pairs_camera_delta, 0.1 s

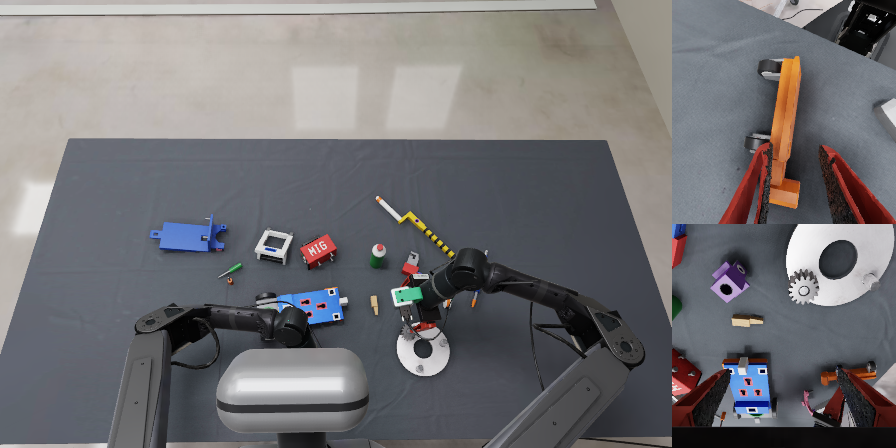R 175 200 1075, -40 47 79, 18 88 -43, 97. L -27 394 1100, 30 77 56, -88 45 -16, 31. Camera 1208, 2 -45 -89

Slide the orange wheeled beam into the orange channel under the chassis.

R: rotation rx=+0.0 ry=+0.1 rz=+0.1 grip=+1 | L: position x=+8 y=-2 z=-1 rotation rx=+2.5 ry=+0.2 rz=+0.5 grip=+1
